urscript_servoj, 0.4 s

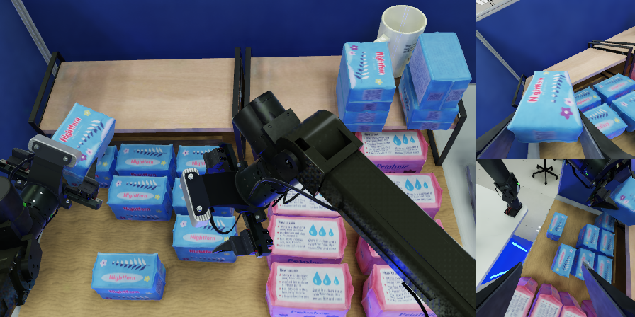R joints 42 119 128 -72 -35 -63, 291 86 252, -15 67 -73, 93 35 13, 88. L joints 15 73 42 20 23 27, 422 343 227, 96 -15 -23, -23 -90 -36, 77. Camera 5 -5 859, 54 8 -83, 5 -100 -6
servoj([0.7361, 2.0708, 2.2326, -1.2646, -0.6188, -1.1027]) # right
rq_move(2) # right
servoj([0.2634, 1.2773, 0.7348, 0.3545, 0.4032, 0.4790]) # left
rq_move(34) # left

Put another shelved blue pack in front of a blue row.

rq_move(1) # right
servoj([0.1669, 0.9508, 0.4924, 0.2303, 0.6379, 1.2680]) # left
rq_move(151) # left
